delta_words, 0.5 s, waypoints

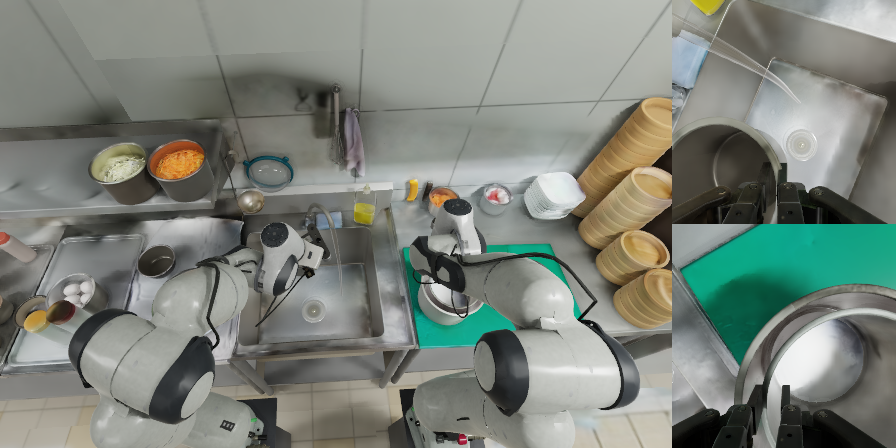R 318 1056 518, 7 100 -3, 89 -7 -44, 19. L -102 1052 546, 16 95 25, 46 16 -88, 10. Camera 1540, -1 83 56, 100 1 0

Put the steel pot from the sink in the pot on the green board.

R right 30 up 50 near 10 tipleft 1 open 1 L right 160 up 60 near 40 cw 1 close 10
